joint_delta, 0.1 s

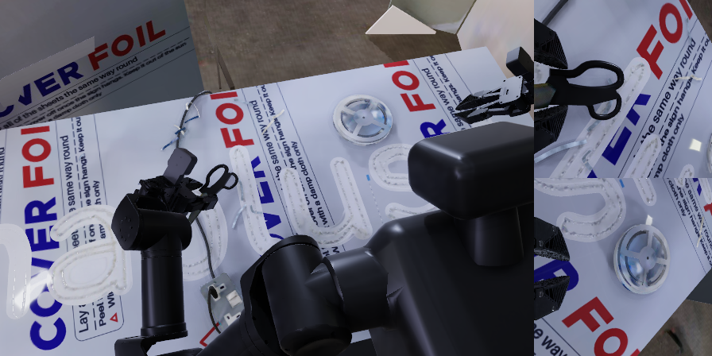R joints 4 -46 -15 -114 2 43 77, 425 -360 135, 35 51 -79, 83 -56 1, 19. L joints 17 43 17 -117 -2 41 -67, 384 349 58, 37 -48 -80, -78 -62 1, 44. Camera -60 288 1009, 42 -10 -90, -23 -97 0

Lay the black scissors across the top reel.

R500500500500500500500501 L417484389453478591535456
